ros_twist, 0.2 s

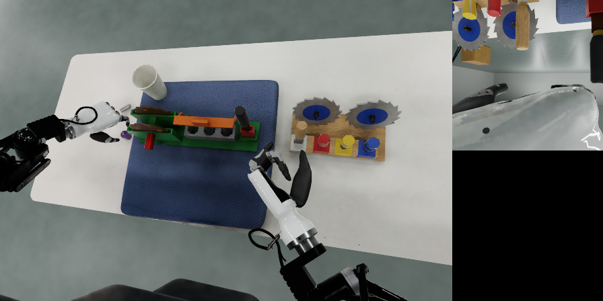R 361 -133 242, 88 -18 -44, 20 98 -1, 53, tips -36 110 224, -28 177 203, -40 120 159, -60 125 150, -80 130 142. L 425 378 37, -12 -23 -97, 88 -47 0, 45, tips 36 112 226, 30 174 207, 41 123 159, 61 128 151, 82 135 145. Camera 228 -136 745, 22 23 -95, 14 -97 -20

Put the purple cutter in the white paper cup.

right_twist: {linear: {x: 0.000, y: 0.000, z: 0.000}, angular: {x: 0.00, y: 0.00, z: 0.00}}
right_gripper: {position: 0.059}
right_thumb: {thumb_x: 0.000, thumb_y: 0.000, thumb_z: 0.000}
right_index: {index_x: 0.001, index_y: 0.005, index_z: -0.001}
right_middle: {middle_x: 0.000, middle_y: 0.000, middle_z: 0.000}
right_ring: {ring_x: 0.000, ring_y: 0.000, ring_z: 0.000}
right_little: {little_x: 0.000, little_y: 0.000, little_z: 0.000}
left_twist: {linear: {x: -0.002, y: -0.007, z: -0.016}, angular: {x: 0.00, y: 0.00, z: 0.00}}
left_gripper: {position: 0.043}
left_thumb: {thumb_x: 0.000, thumb_y: 0.000, thumb_z: 0.000}
left_index: {index_x: 0.000, index_y: 0.000, index_z: 0.000}
left_middle: {middle_x: 0.000, middle_y: 0.000, middle_z: 0.000}
left_ring: {ring_x: 0.000, ring_y: 0.000, ring_z: 0.000}
left_little: {little_x: 0.000, little_y: 0.000, little_z: 0.000}
